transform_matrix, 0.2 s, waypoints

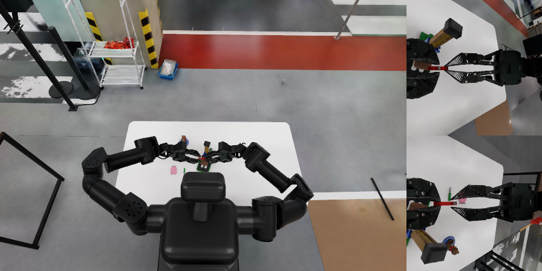R 422 -22 182, 10 78 -62, 99 0 16, 7. L 419 20 192, 11 -79 -60, -99 -1 -17, 16. Camera -189 -4 1384, 54 0 -84, 1 -100 1
right matrix: -0.123 0.987 0.099 0.422 0.626 0.000 0.780 -0.022 0.770 0.158 -0.618 0.182; gripper: 0.007
left matrix: -0.132 -0.985 0.110 0.419 -0.612 -0.006 -0.791 0.020 0.780 -0.172 -0.602 0.192; gripper: 0.016

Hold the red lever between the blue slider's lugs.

right matrix: -0.123 0.987 0.099 0.422 0.625 0.000 0.781 -0.022 0.771 0.158 -0.617 0.181; gripper: 0.000
left matrix: -0.132 -0.985 0.110 0.419 -0.612 -0.006 -0.791 0.026 0.780 -0.172 -0.602 0.198; gripper: 0.020
